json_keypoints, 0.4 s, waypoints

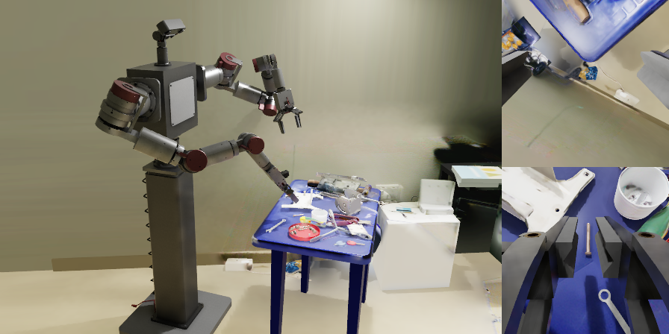R 490 76 86, 46 40 -79, 66 -75 0, 15. L 369 462 265, 28 0 -96, -64 -75 -19, 82. Camera 940 -1676 883, -32 88 -34, 94 34 0
{"right": {"points": [434.0, 27.8, 180.6, 478.2, 89.3, 85.9, 501.2, 63.0, 85.9]}, "left": {"points": [335.0, 461.9, 380.0, 336.5, 423.5, 255.4, 401.3, 499.7, 274.3]}}

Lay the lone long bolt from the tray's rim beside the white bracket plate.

{"right": {"points": [423.2, 17.7, 220.3, 467.2, 79.0, 125.3, 490.6, 51.7, 125.4]}}
